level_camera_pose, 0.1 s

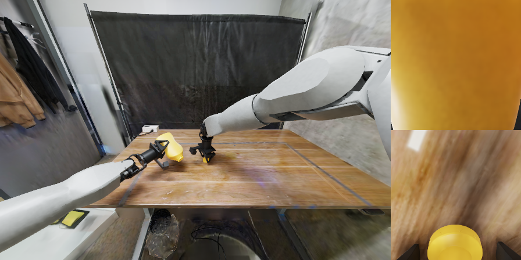R 66 465 544, 0 100 1, -44 -1 90, 57. L -154 336 507, 60 -4 80, -34 89 30, 47. Base. Camera 483, 0 44 90, 100 0 0
R517616386500600501456499590057 L462584377560496580466589530047 B500500500

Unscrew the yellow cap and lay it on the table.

R516616386499600500457500590070 L462584377561494579454578541004
